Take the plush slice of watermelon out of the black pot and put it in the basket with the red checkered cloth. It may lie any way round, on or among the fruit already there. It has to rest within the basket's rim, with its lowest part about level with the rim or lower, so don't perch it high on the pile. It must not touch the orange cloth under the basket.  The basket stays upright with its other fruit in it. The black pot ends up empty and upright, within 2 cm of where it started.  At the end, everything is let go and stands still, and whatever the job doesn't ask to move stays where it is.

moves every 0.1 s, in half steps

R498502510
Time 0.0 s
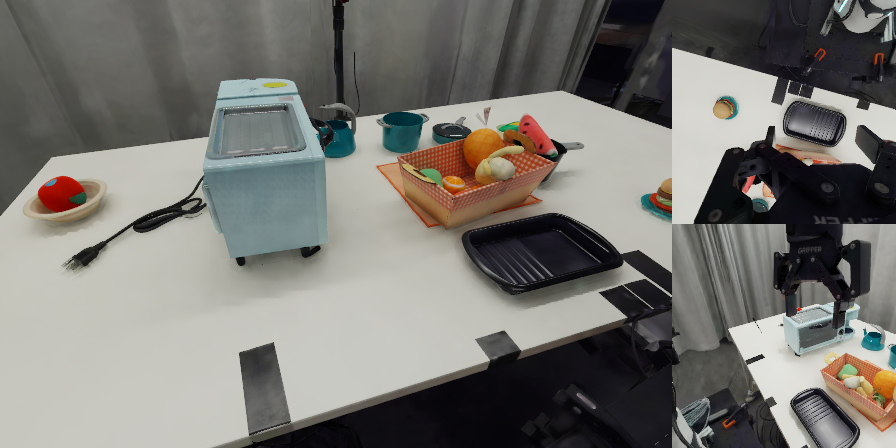C538 R617492332510599493415505448088e624431219

R495504522502502501500
R489508554504504502500
R483512584506506502500
R476522622507510505500
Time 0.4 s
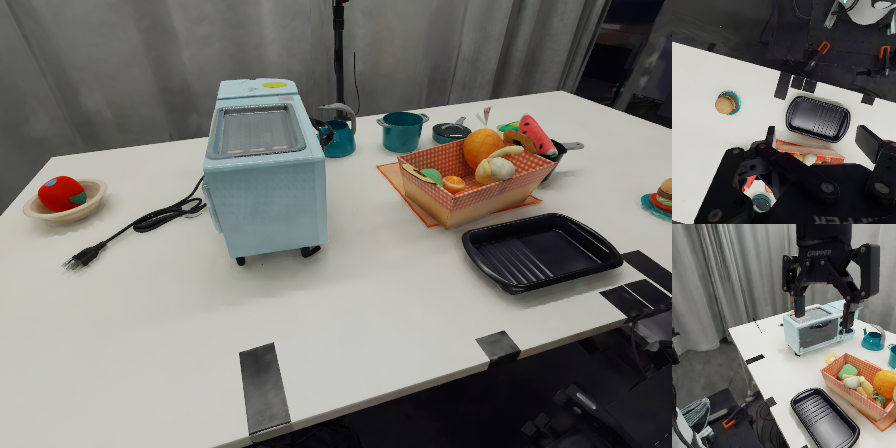C538 R616494338510599495414506449088e623429223

R470530650508514507500
R468542668508516507500
R470550676508518507500
R474560677509518506500
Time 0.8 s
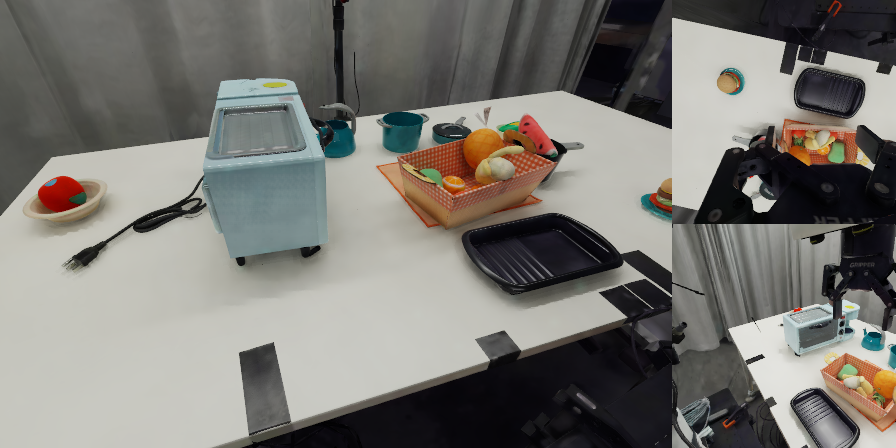C538 R612501360507600501411506454088e618425240

R479566675509518506500
R482572672509518506500
R485578669509518504500
R491586665509518504500
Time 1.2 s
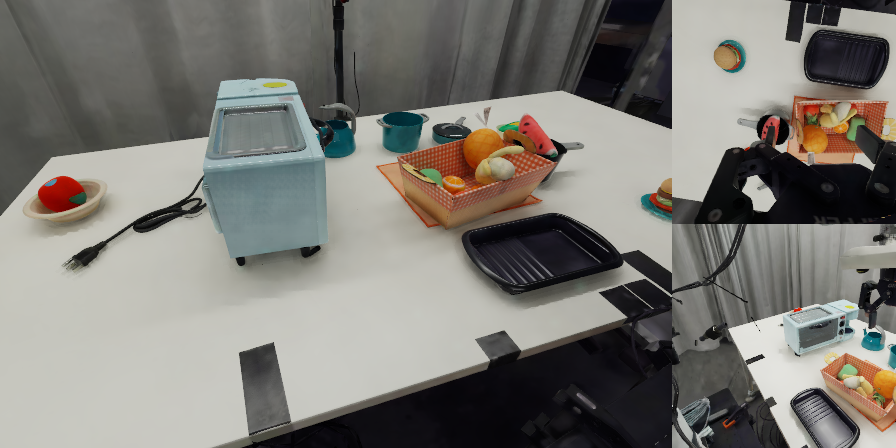C538 R610512382505600505408507461088e612425260

R493592661510518502500
R497600656512516503500
R501606652512516503500
R508614646512516503500
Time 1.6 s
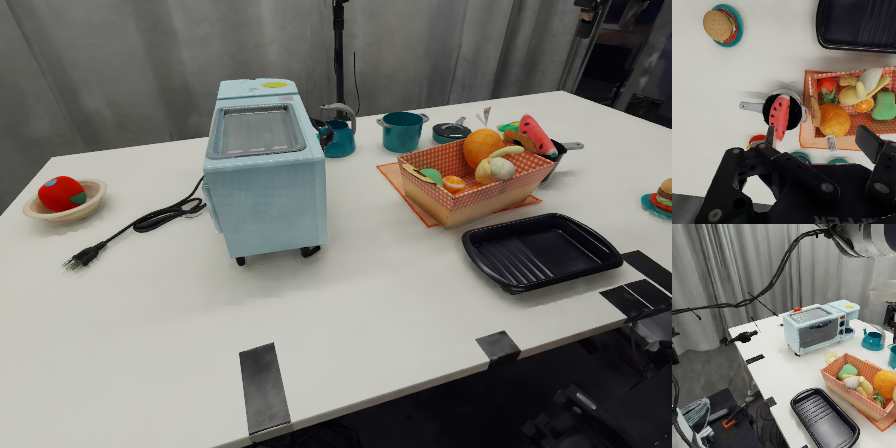C538 R609528402505599510406508468088e605430280

R513620639512518503500
R518626632513518501500
R519630629513516501500
R517620613511514500500
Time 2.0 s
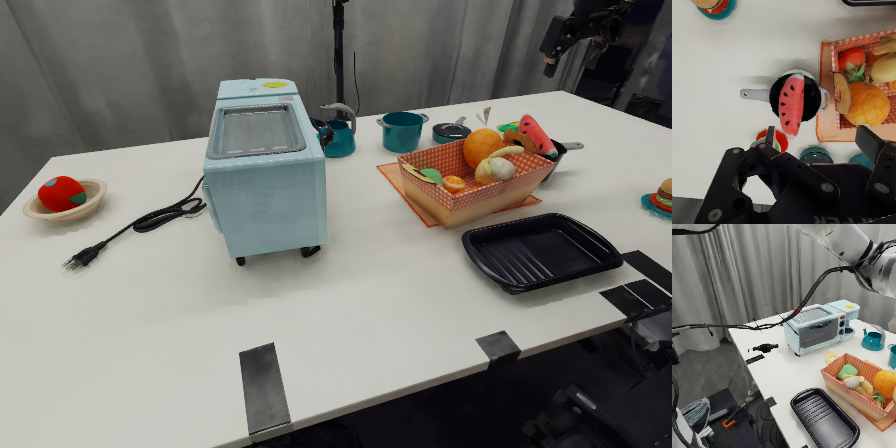C538 R612547418506599515404510475088e601440296

R514610598510514502500
R510580577510510502500
R506554561507508503500
R501524541507506505500
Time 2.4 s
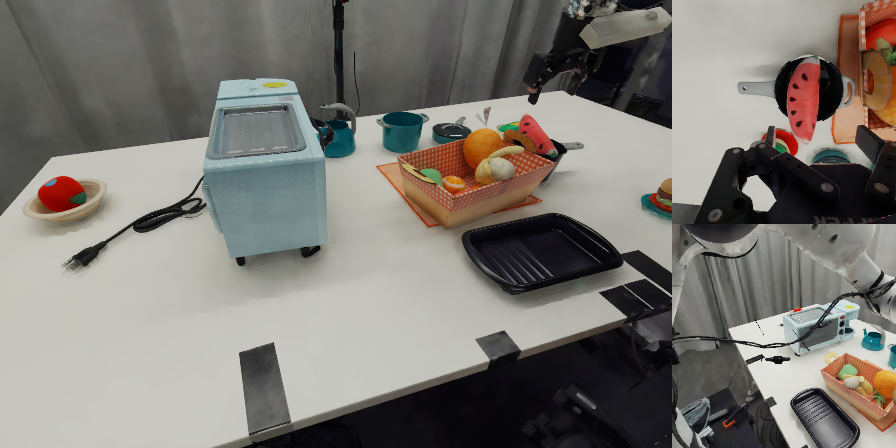C538 R614562427508598517403512479088e599449307

R496504531505506504500
R494494521505504504500
R493492517505504504500
R494494515502504505500
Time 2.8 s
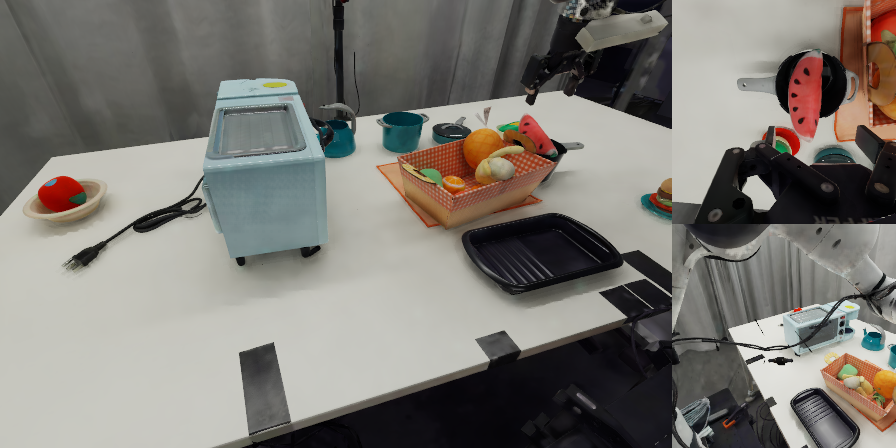C538 R614562429508598518403512480088e599451308

R495496513502504505500
R495496511
R498500506
R498502504
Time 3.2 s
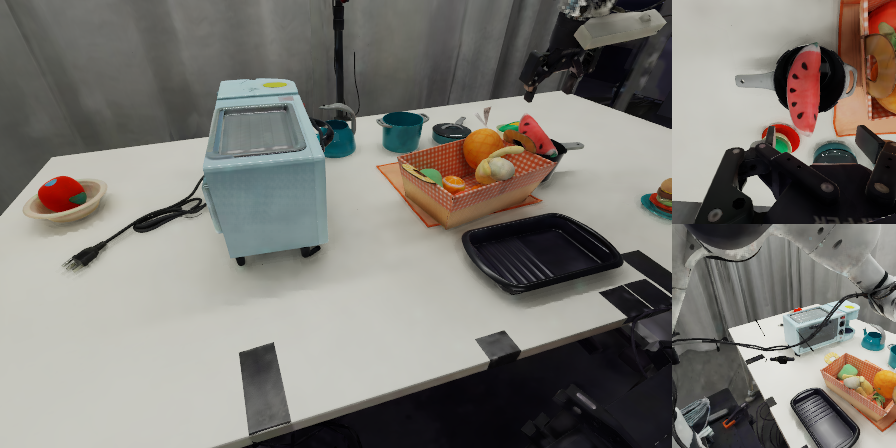C538 R614561430507598519402510481088e599451309

hold
hold
hold
hold
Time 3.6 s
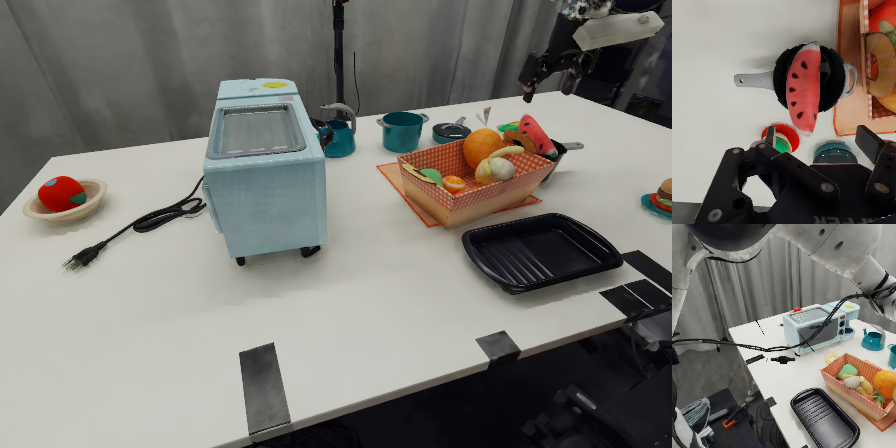C538 R614562431506598519402510481088e599451309

hold
hold
R502510494500500500488
R503522493498500499488
R507552488498500499491
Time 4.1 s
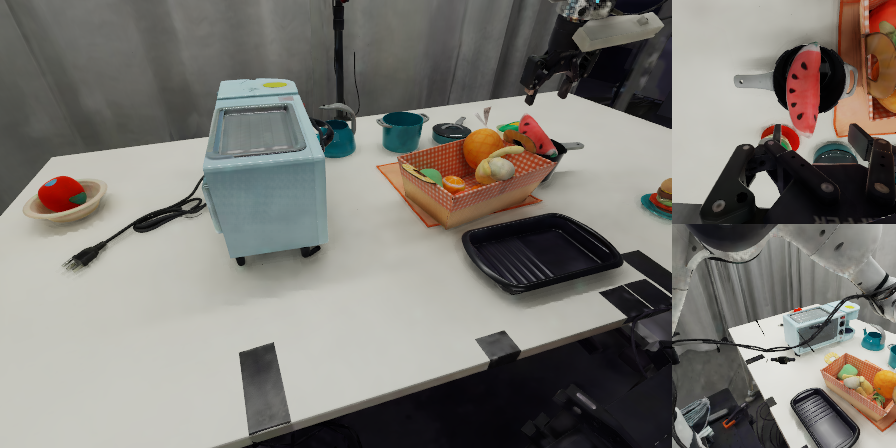C538 R614563430506598519402510482076e599452310

R511578483496500498500
R512594487
R512598492498500499500
R510582497
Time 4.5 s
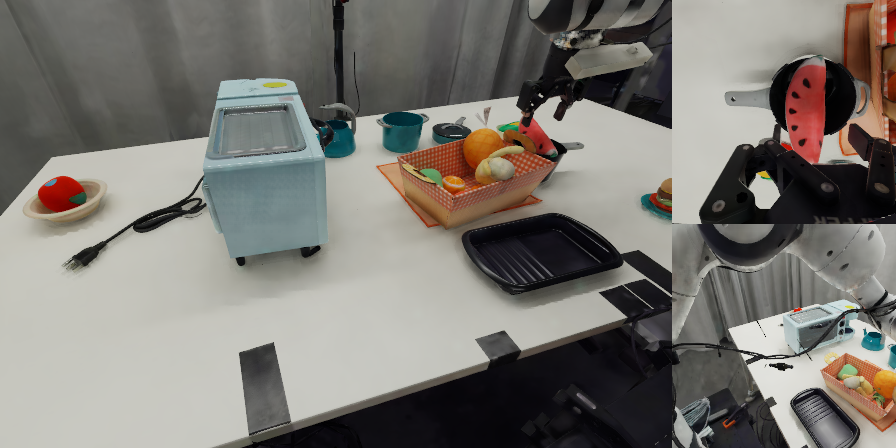C538 R615576428507599516402509483076e599456313

R507564503
R505542509
R504528512
R504516512
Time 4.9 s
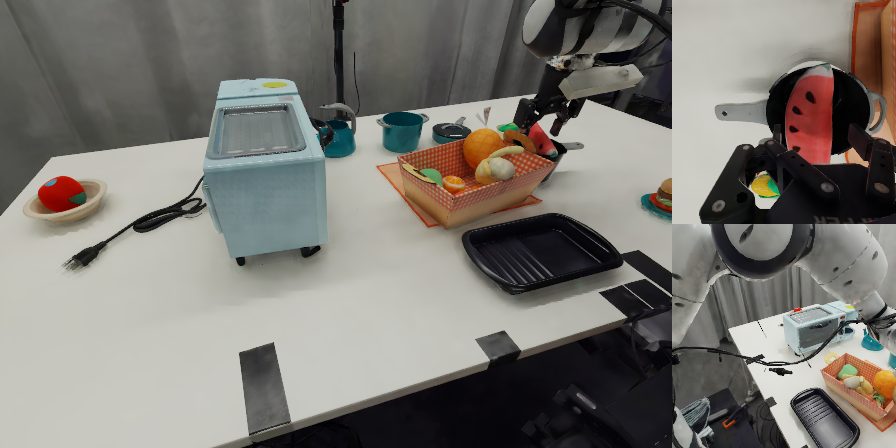C538 R616583428507599515402509483076e599460316

R502510512
R503504510
R501502509
R501500507
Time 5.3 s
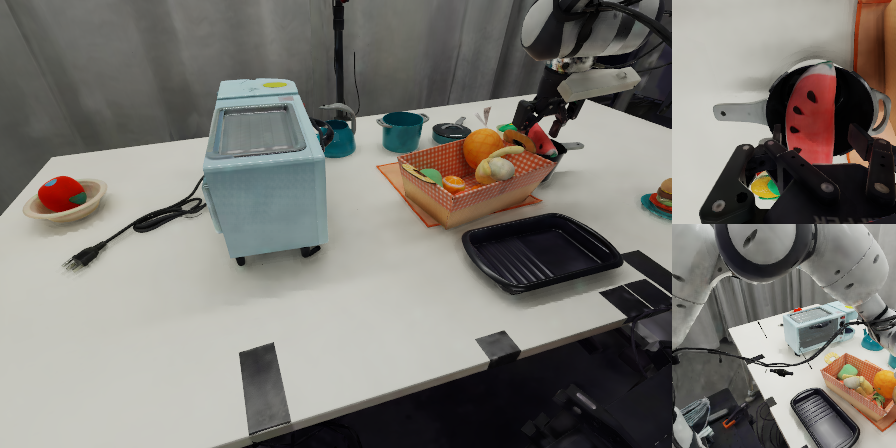C538 R616584429507599515402509484076e600461317

R501500507
R502502505
R501502503
R502502501500498500460
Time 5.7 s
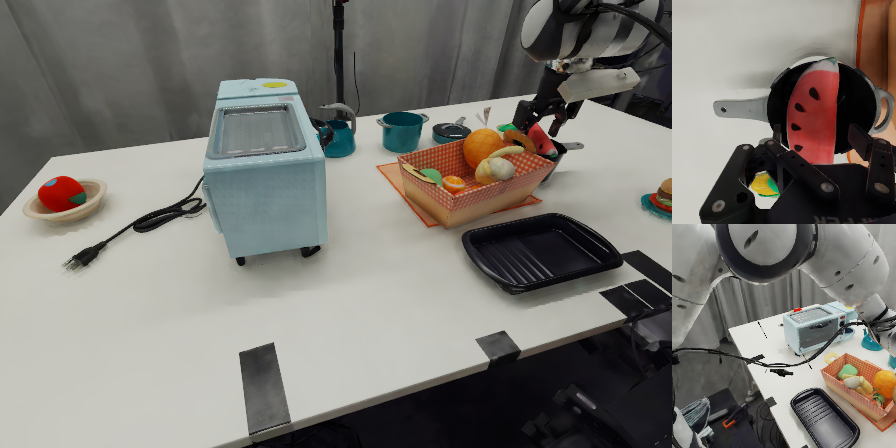C538 R616584429507598516402510482074e600462317

R501500498500498500460
R500500500500500500460
R498498499500500500460
R498498499500500500460
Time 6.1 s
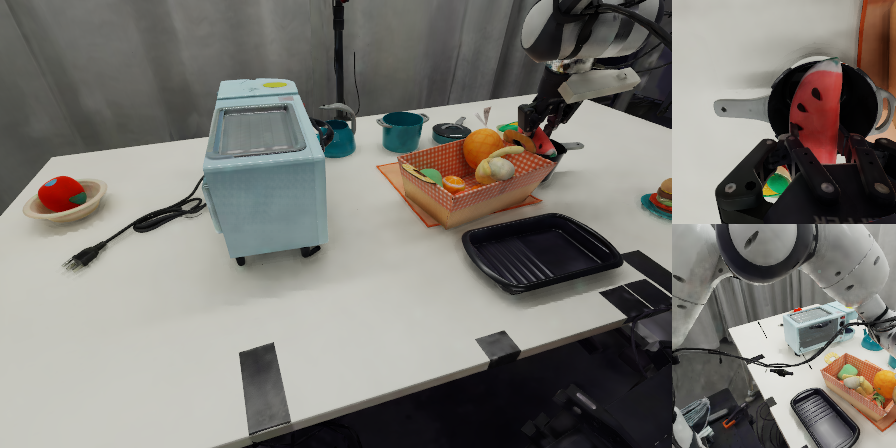C538 R616584430507598517402510482040e600462317

R499498497500500500460
R499498497500500500462
R499498497500500500462
R499498497500500500462
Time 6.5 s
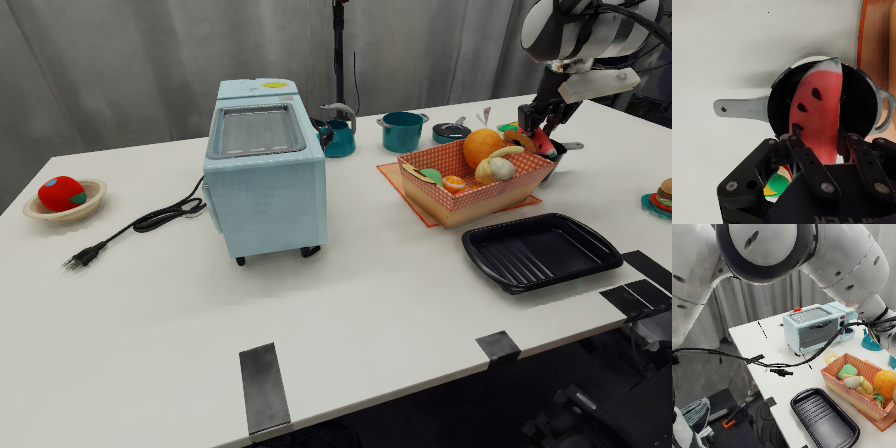C538 R616584430507598517402510482039e600461317

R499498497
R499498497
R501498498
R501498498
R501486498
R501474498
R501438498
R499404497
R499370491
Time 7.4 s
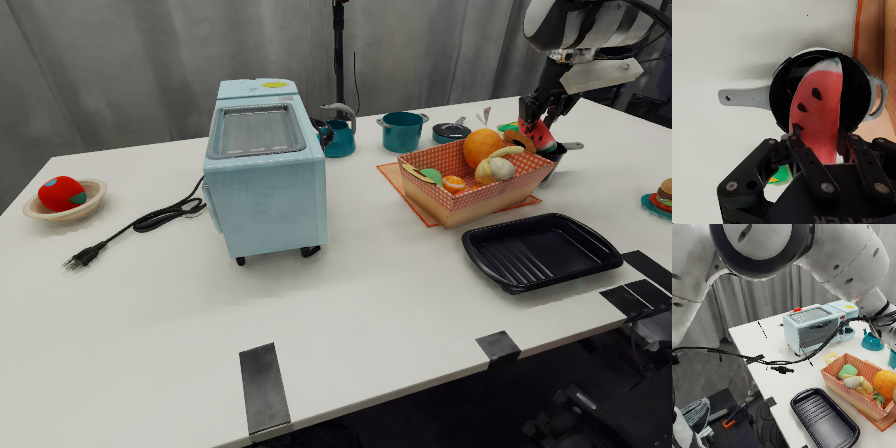C538 R616578432506598519402509482039e600459315

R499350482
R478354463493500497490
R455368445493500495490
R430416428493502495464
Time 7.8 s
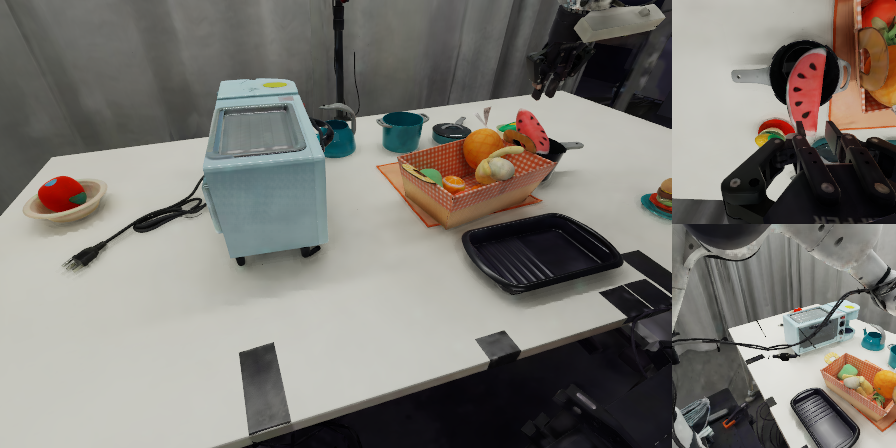C538 R611557431504598520402508480026e600450308

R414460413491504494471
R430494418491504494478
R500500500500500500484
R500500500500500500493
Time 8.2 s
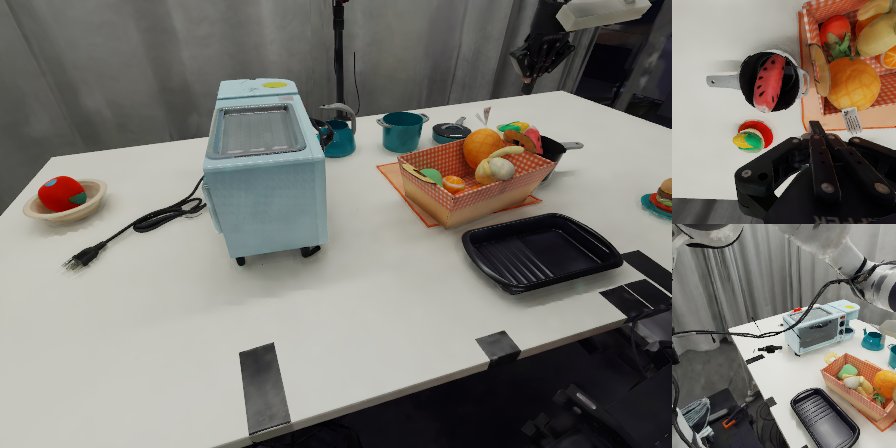C538 R599554425503598519403507479000e597445302

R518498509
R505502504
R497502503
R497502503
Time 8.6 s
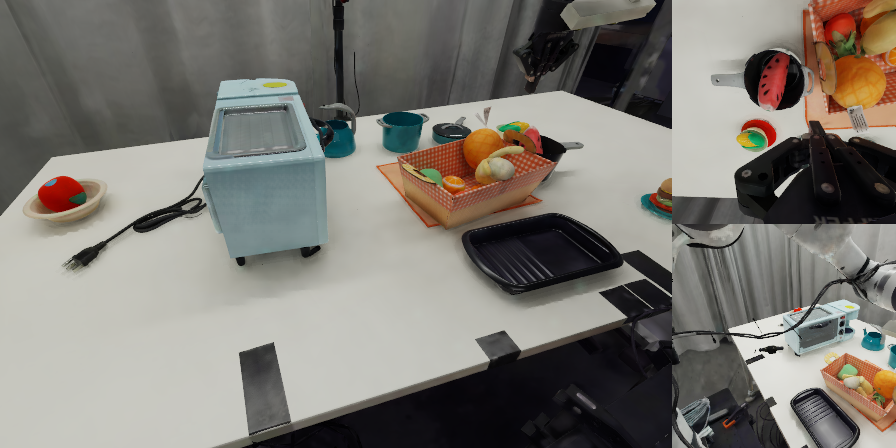C538 R600553425503598519403507479000e597445302

hold
R503500503
R503500503
R511506505500504500540
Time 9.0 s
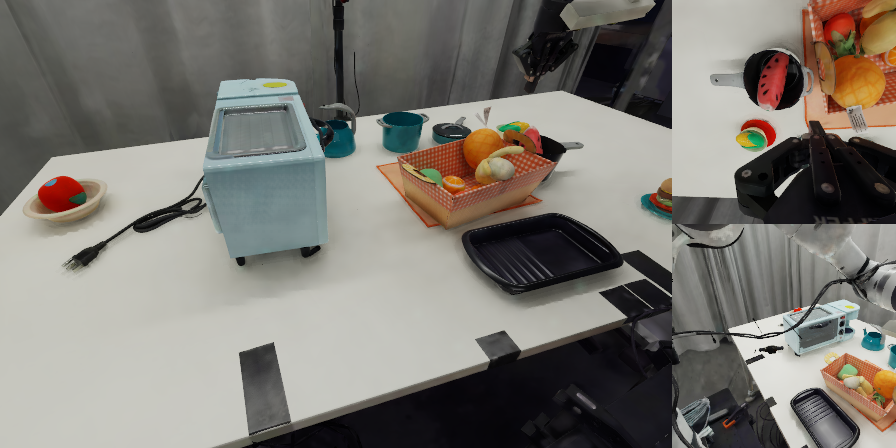C538 R600553425503598519403507479002e597445302

R520512504498508499540
R541530506497524501540
R560544507497538503540
R569564511496554505537
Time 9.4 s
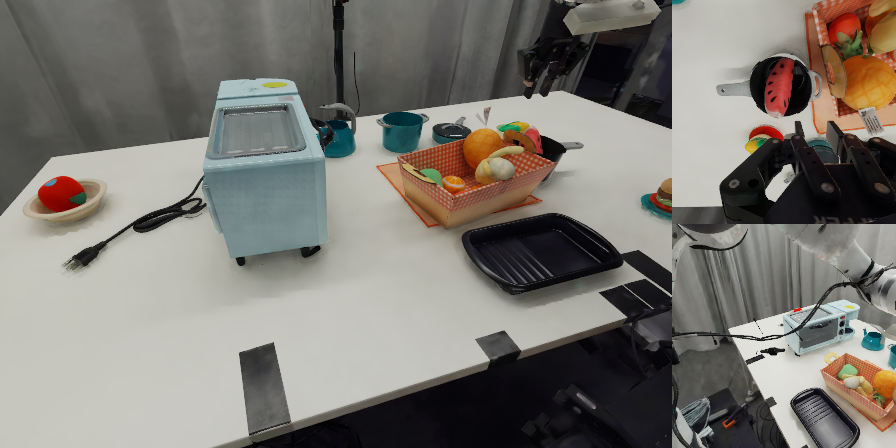C538 R606557425503598517401505489037e598446304

R574576515494564504528
R561592520495558502518
R549604524497548503508
R528610526497532501500
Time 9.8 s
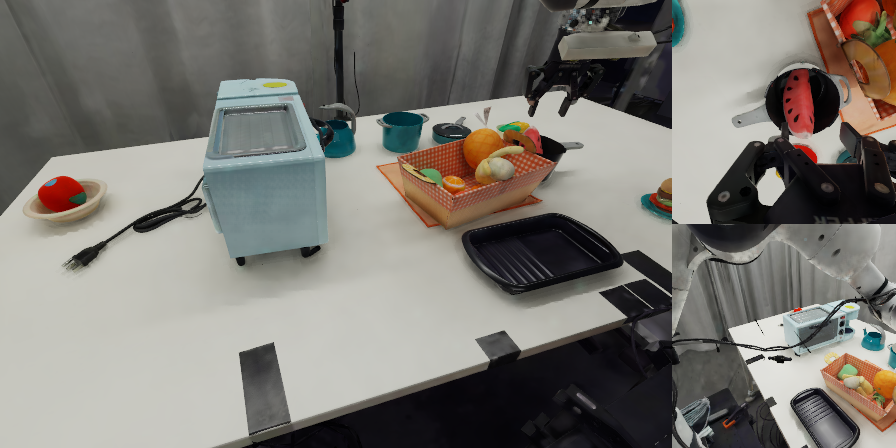C538 R615570426505599513401503514060e599453310

R517610526500520500500
R509592525501510498500
R502574522501506498500
R500552522
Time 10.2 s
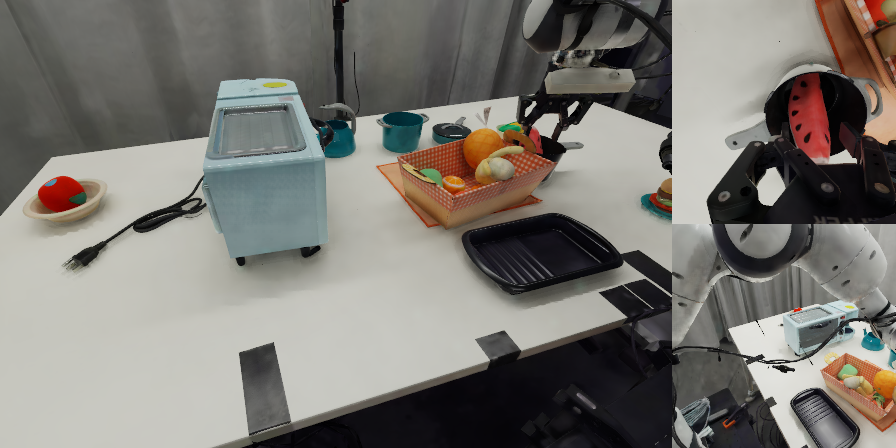C538 R617584427506599512402504518060e598461316

R499538519
R500532517
R500532515
R499532513
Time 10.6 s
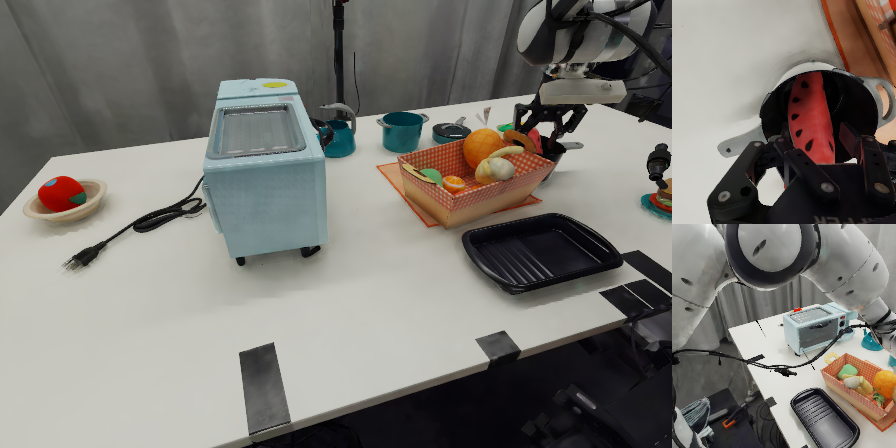C538 R617588429506599512402504519060e598465319

R499532513
R499526513
R498520510
R498512510
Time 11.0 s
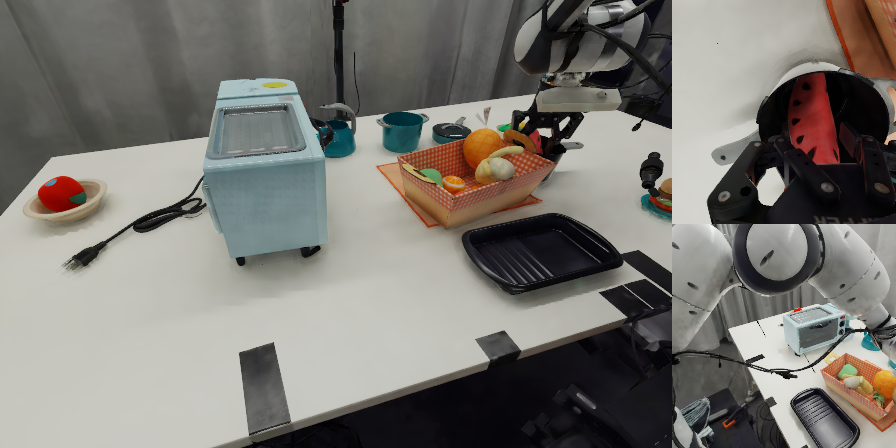C538 R617592429506599512402504519060e598467320

R499508508
R499504508
R498502506
R498502506
R498504506
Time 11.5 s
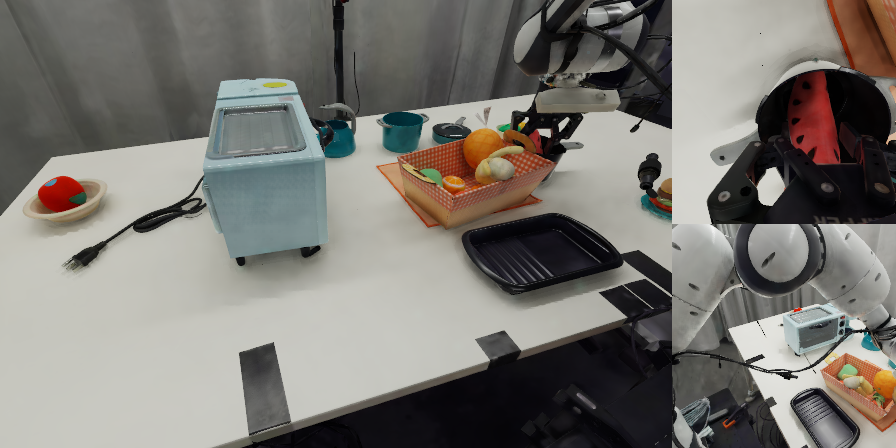C538 R617592430506599512402504519060e598468320

R498504506
R498504504
hold
hold
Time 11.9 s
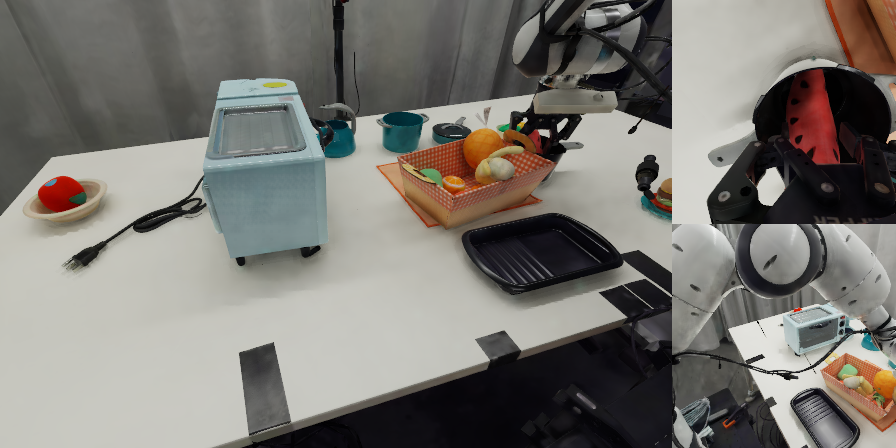C538 R617593430506599513402504520060e598468321

hold
hold
hold
R501498498500500500460
R501498498500500500460
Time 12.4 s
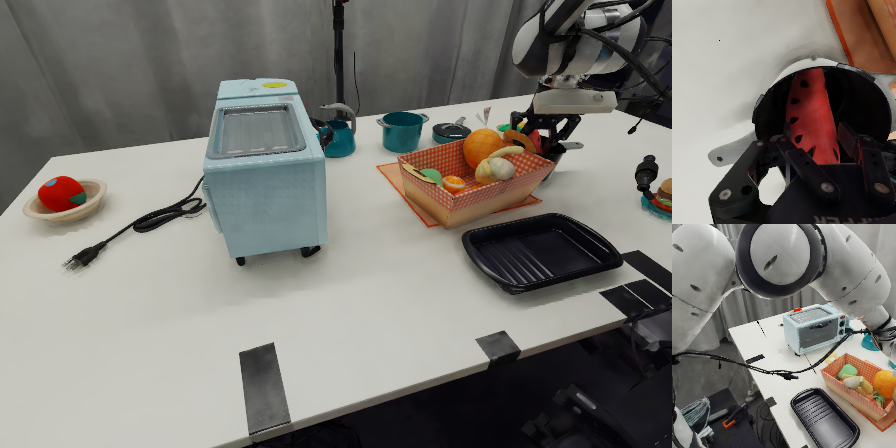C538 R617593430506599513402504521052e598469321

R501498498500500500460
R501498498500500500460
R501498498500500500462
R501498498500500500462
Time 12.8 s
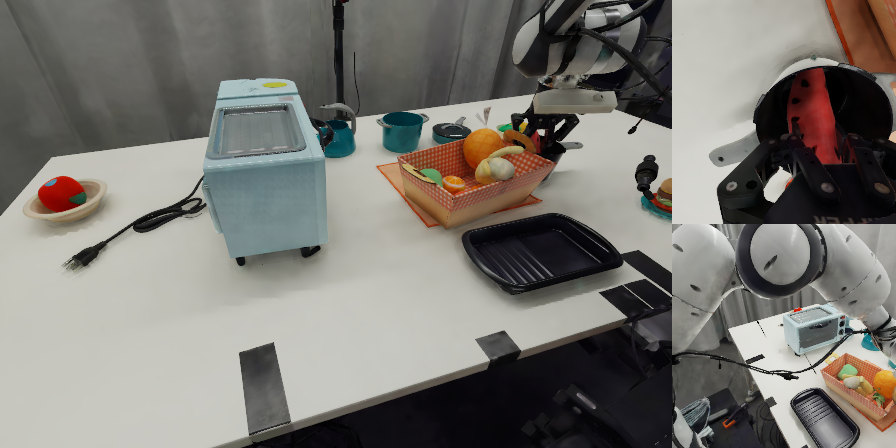C538 R617593430506599513402504521039e598469321

R501498498500500500462
R501498498
R499498497
R499498497
R499498497
R501486498
R500474500
R500438500
R502404501
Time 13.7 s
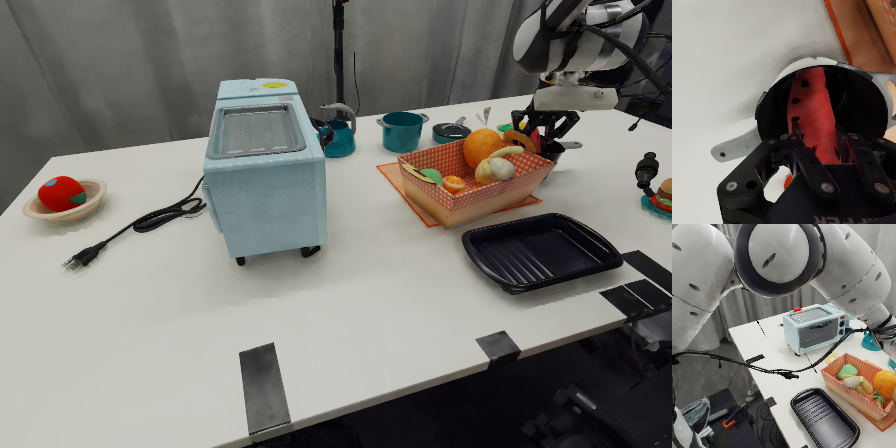C538 R617590432506599514402503521039e598467320

R503368499
R504348491
R503338486494500498490
R503340482493498497490
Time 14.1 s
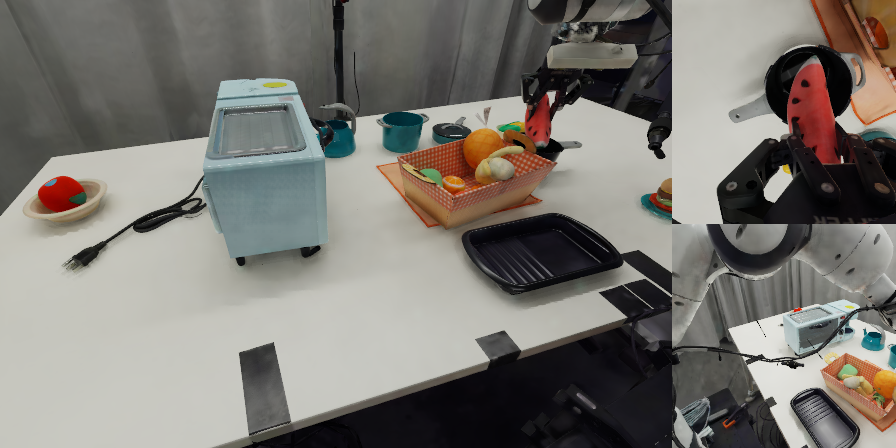C538 R617569434504599516402500521039e599458314

R483354467493500495490
R463368453491500494490
R436414435491500494490
R417452417491500494490
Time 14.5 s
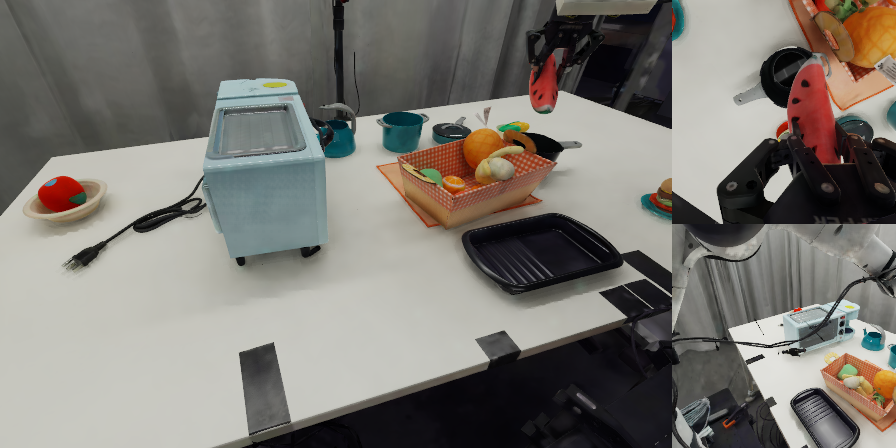C538 R610551432503599516402500521039e598450307

R430486418492500493490
R451504424492500493490
R483504446496500494490
R505500465498500495490
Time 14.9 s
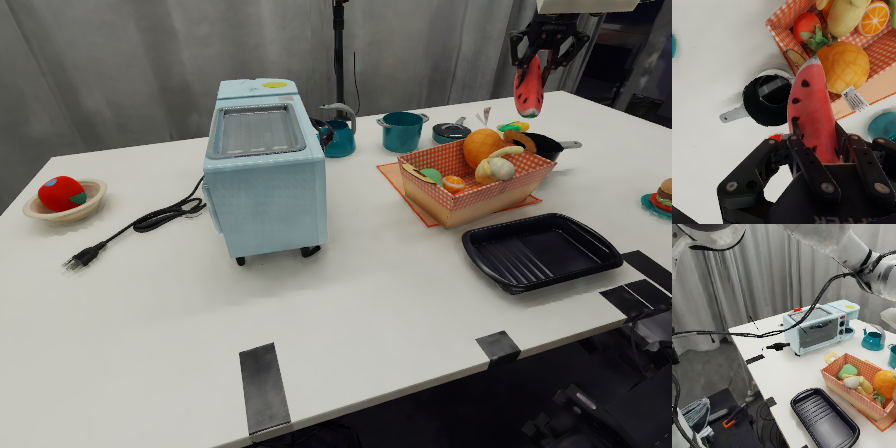C538 R599551424503599513402500520039e595445302

R518496477499502493490
R518494483499502493490
R514492486500500494490
R512494487500500494490
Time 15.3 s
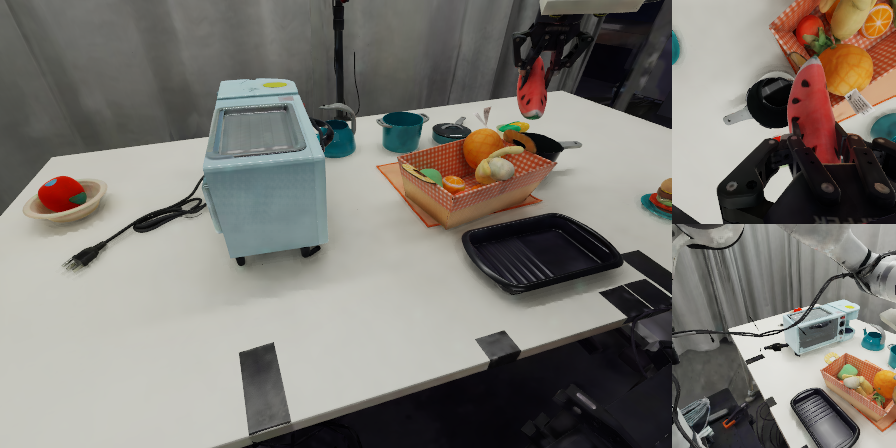C538 R601551423504599513402501521039e596445301

R509494489
R504494491
R502496494
hold
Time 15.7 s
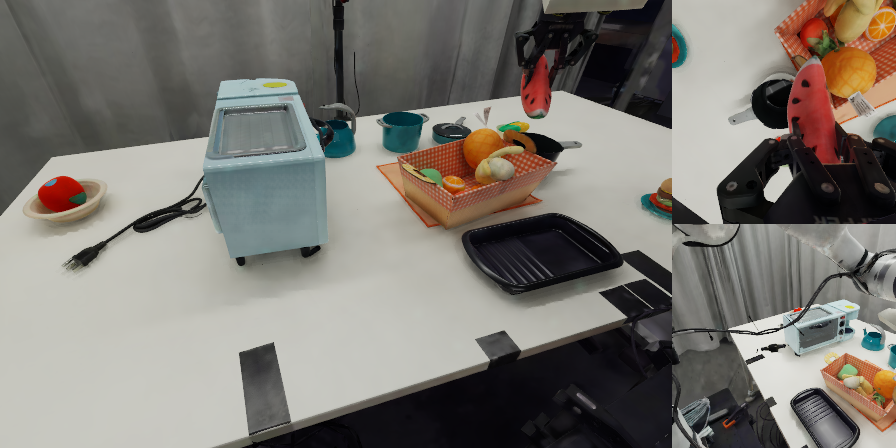C538 R602550421506599513402503521038e596444300

hold
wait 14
R486502497497500501490
R474502489
R439502469490502504490
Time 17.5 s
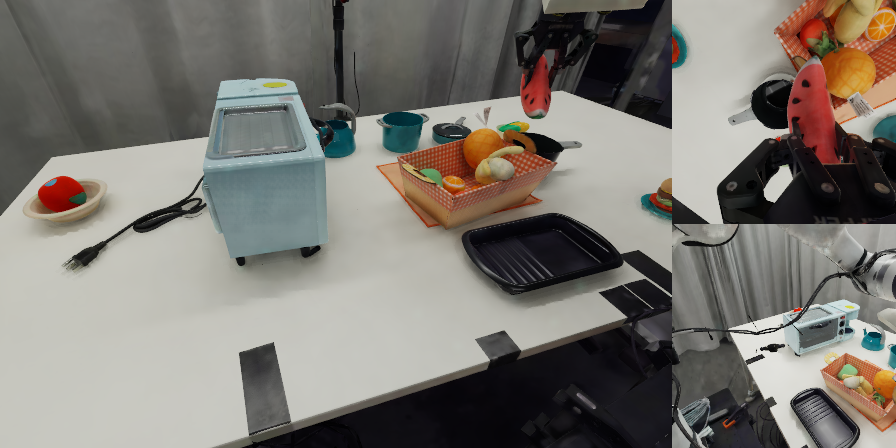C538 R601550421506599513402503521038e595443300

R406502449483504506490
R374502427472508510490
R357496416465510512490
R350492411462512515490
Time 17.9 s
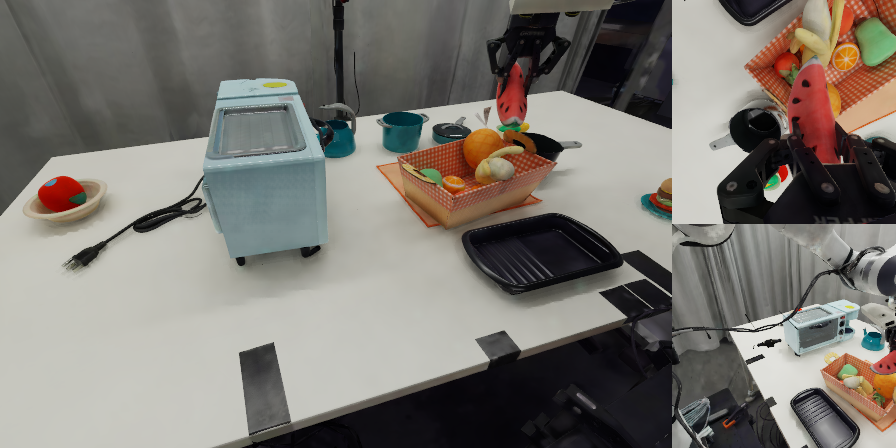C538 R584552412504600502403503523038e592444299

R350492411458514518490
R361524418458514518490
R371554428458514518490
R406602451462514515490
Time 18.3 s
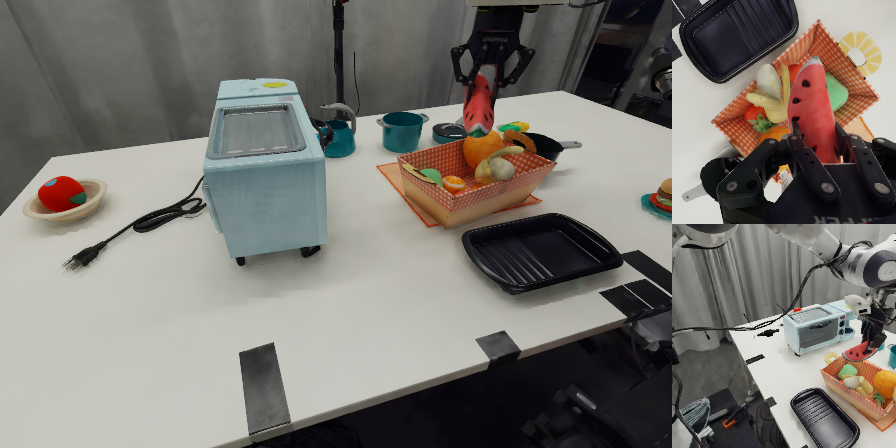C538 R564555400496599484404501528038e588446300

R435634469464512514490
R465642486472510510490
R484634498482506508490
R489606506488504508490
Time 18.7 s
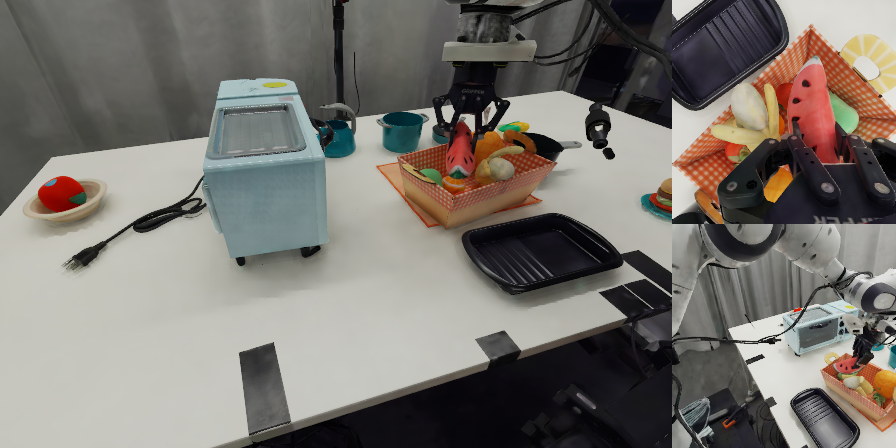C538 R560576396494596472405503532038e584456308

R487580510494502509490
R483556510498500510490
R483542510498500510490
R482528508498500510490
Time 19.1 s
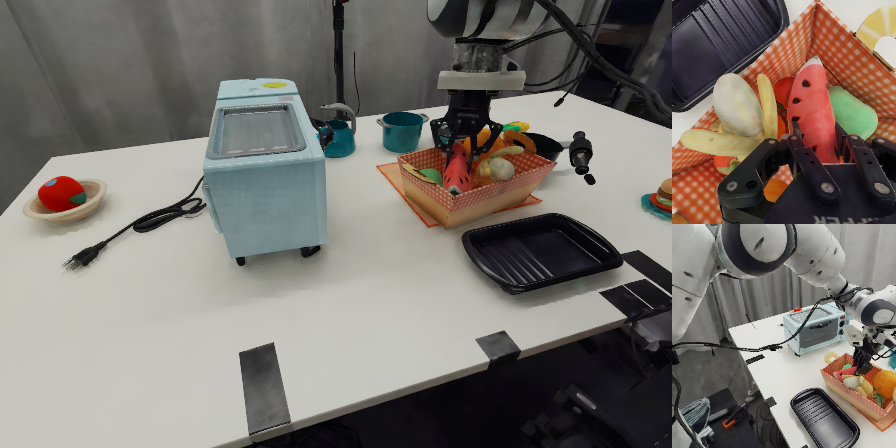C538 R561585396494595471406504533038e583462312

R482520508498500510490
R484512507499498508490
R484506507501498509490
R485504505501498509490
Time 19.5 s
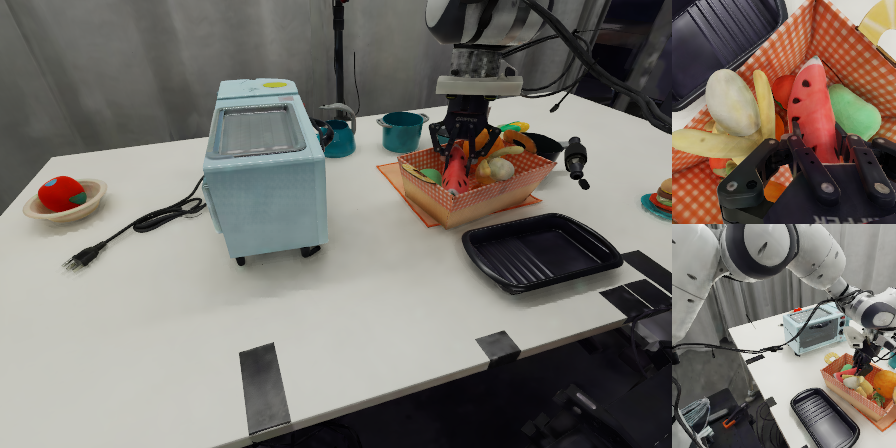C538 R560587397494595471406504533038e583463313

R483502504499498508490
R484502502499498508490
R485502500499498508490
R488502502499500508490
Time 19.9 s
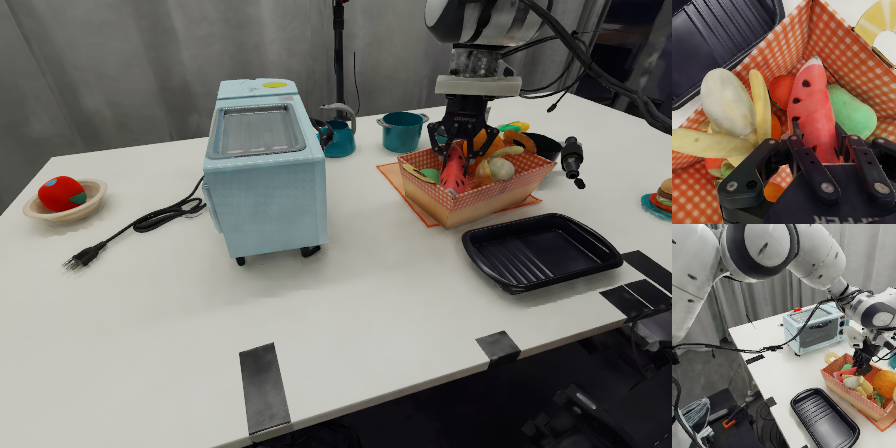C538 R559587397492595471406502533038e583463313

R493502501498500506490
R497502501
hold
hold
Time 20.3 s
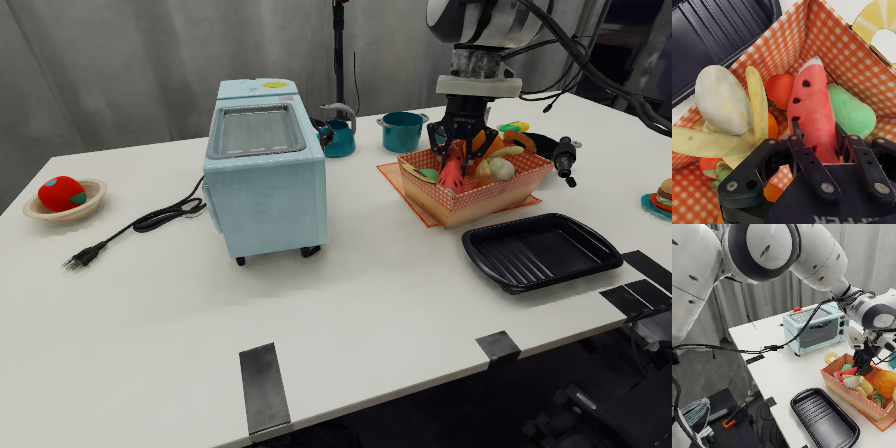C538 R559587398490595471406500533038e584464314

R497498497
R499498497
R500498496
R502498496
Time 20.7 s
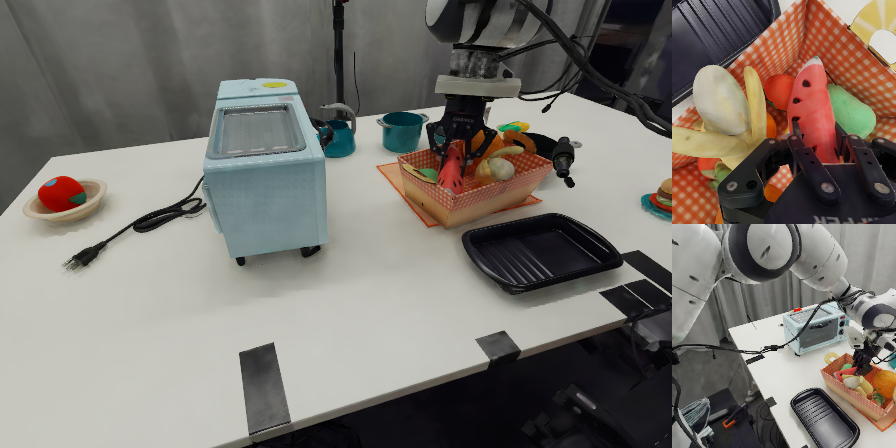C538 R558587398490595471406500533038e584464314

R502498496
hold
hold
hold
